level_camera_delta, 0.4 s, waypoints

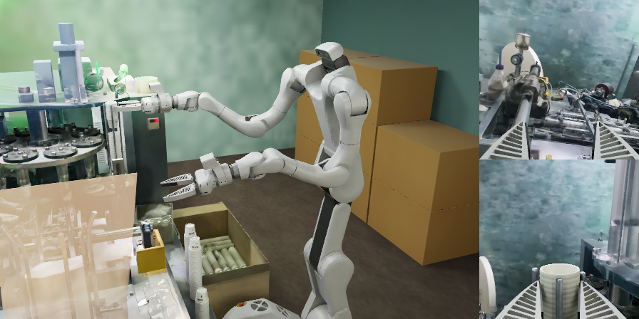R -535 468 1947, -93 0 -37, -37 -7 93, 42. L -262 666 1495, -95 23 -19, -24 -23 94, 76. Base. Camera 1132, 0 34 94, 100 0 0

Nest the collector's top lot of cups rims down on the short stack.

R512346485500501500497 L483473555541500511501 B500500500
